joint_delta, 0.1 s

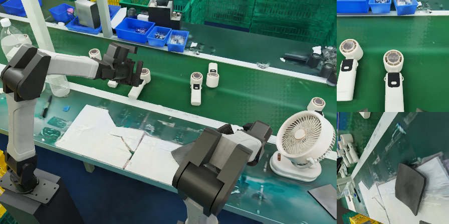R joints -17 82 41 -28 -49 28, 264 -213 92, 45 65 -61, -35 -50 -79, 73. L joints -18 113 78 -1 -16 -11, 510 155 89, 82 2 -57, 2 -100 -1, 74. Camera -269 -307 811, 66 25 -71, 35 -94 0

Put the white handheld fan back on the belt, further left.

R500500500500500500501 L497492493486511497501
